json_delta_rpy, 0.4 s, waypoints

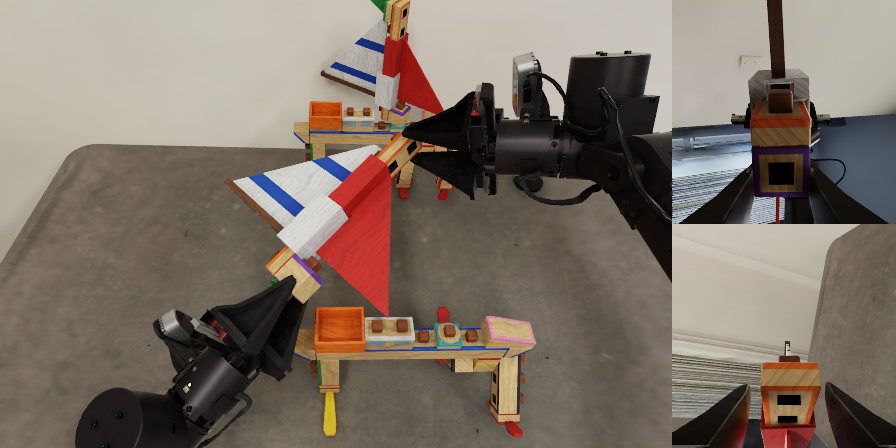R 395 -77 393, 32 91 -26, 17 -33 -93, 44. L 245 53 321, 69 -64 35, -17 33 93, 31. Camera 6 11 716, 65 0 -76, 2 -100 1

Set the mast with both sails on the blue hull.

{"right": {"position": {"x": 0.8, "y": 1.3, "z": -0.9}, "rotation": {"roll": -0.1, "pitch": 0.1, "yaw": 0.1}, "grip": 0.00}, "left": {"position": {"x": 0.1, "y": 0.0, "z": -0.1}, "grip": 0.00}}
